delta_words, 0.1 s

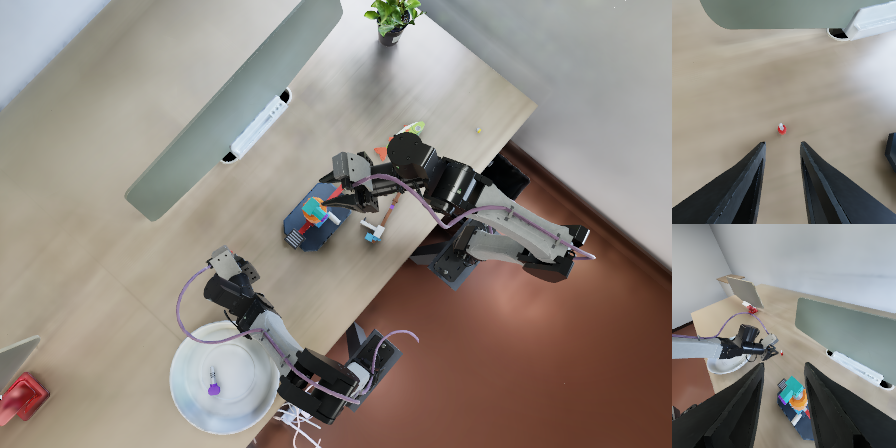R -18 763 138, -93 33 -14, -10 14 98, 40. L -286 1099 8, -40 71 58, 84 3 54, 34. Camera 1176, 0 100 10, 100 0 0

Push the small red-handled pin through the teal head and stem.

R right 5 down 15 near 5 tipaway 7 ccw 13 tipright 5 close 1 L close 1
